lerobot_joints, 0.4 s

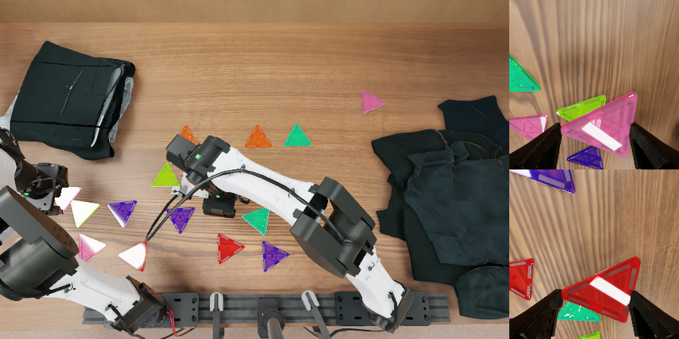R joints 56 127 102 -68 0 -27, 240 90 51, -3 -5 -100, 99 -15 -2, 62. L joints 41 109 76 -61 0 -48, 243 468 59, -5 -5 -100, 100 -1 -5, 62. Camera 26 28 899, 32 0 -95, -1 -100 0
{"right_j1.pos": 55.5, "right_j2.pos": 127.4, "right_j3.pos": 102.1, "right_j4.pos": -67.5, "right_j5.pos": -0.1, "right_j6.pos": -26.6, "right_grip.pos": 67, "left_j1.pos": 41.0, "left_j2.pos": 108.7, "left_j3.pos": 75.7, "left_j4.pos": -60.8, "left_j5.pos": -0.4, "left_j6.pos": -47.9, "left_grip.pos": 67}

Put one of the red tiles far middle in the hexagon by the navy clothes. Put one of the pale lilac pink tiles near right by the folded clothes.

{"right_j1.pos": 47.6, "right_j2.pos": 122.0, "right_j3.pos": 97.3, "right_j4.pos": -66.0, "right_j5.pos": 0.1, "right_j6.pos": -38.1, "right_grip.pos": 61, "left_j1.pos": 32.4, "left_j2.pos": 102.7, "left_j3.pos": 70.2, "left_j4.pos": -58.7, "left_j5.pos": 0.0, "left_j6.pos": -59.1, "left_grip.pos": 61}
